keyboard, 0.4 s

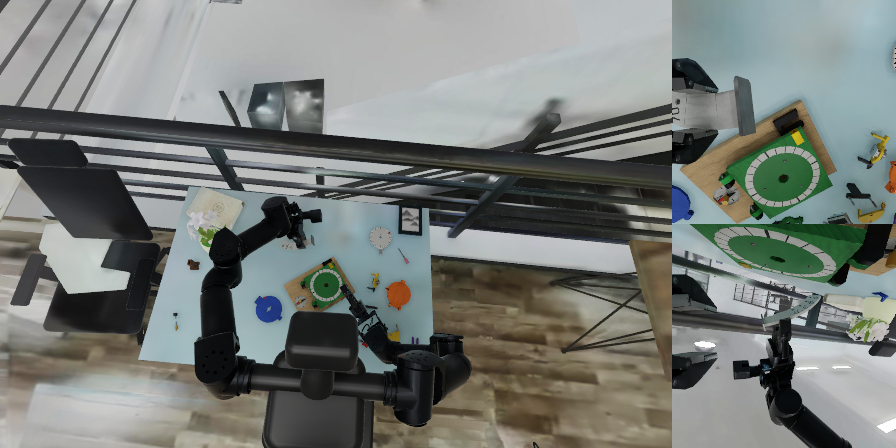R 57 1275 233, -55 -13 82, -12 -97 -23, 38. L -120 1288 424, 26 91 -34, -1 -35 -94, 33. Camera 1427, 2 93 37, 100 -2 0

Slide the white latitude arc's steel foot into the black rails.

R> a6 r58 w69 i19 q5 z10 L> d55 r51 s17 k21 q20 l20 x33
